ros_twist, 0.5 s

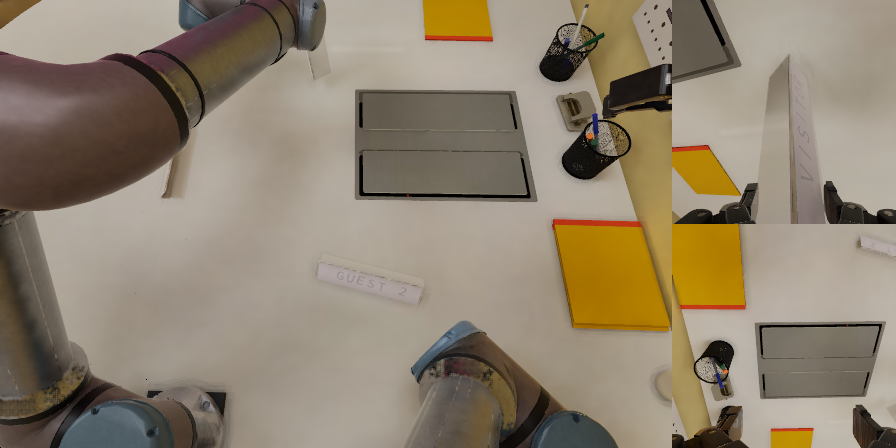R 374 -332 412, 46 3 -89, 0 100 4, 88. L 826 95 209, 50 -35 -79, 31 93 -22, 55. Camera 76 2 765, 39 2 -92, 2 -100 -1

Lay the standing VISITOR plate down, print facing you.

right_twist: {linear: {x: 0.000, y: 0.000, z: 0.000}, angular: {x: 0.00, y: 0.00, z: 0.00}}
right_gripper: {position: 0.088}
left_twist: {linear: {x: 0.001, y: 0.032, z: -0.039}, angular: {x: -0.40, y: 0.74, z: 0.81}}
left_gripper: {position: 0.035}
